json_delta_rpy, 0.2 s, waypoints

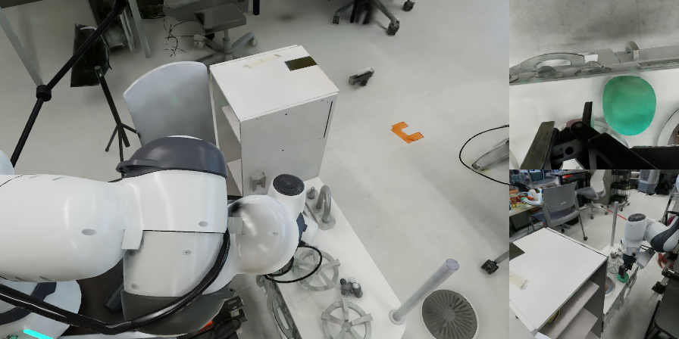R 522 48 68, -4 1 -100, 1 100 1, 82. Camera 312 -354 1029, 21 58 -78, 94 -34 0

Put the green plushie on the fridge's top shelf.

{"arm": {"position": {"x": 11.5, "y": 0.9, "z": -22.8}, "rotation": {"roll": -0.7, "pitch": -2.4, "yaw": 0.6}}}
